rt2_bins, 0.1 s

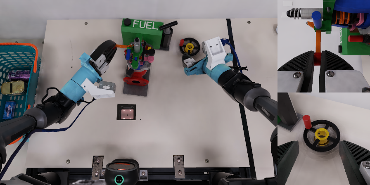R 450 -224 59, 75 25 -61, 33 -94 3, 64. L 406 71 186, 80 -60 0, 0 1 -100, 11. Camera 106 -15 709, 28 1 -96, 0 -100 -1

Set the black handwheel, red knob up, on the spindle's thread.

0 128 128 128 128 127 128 81 128 128 128 128 128 128 255
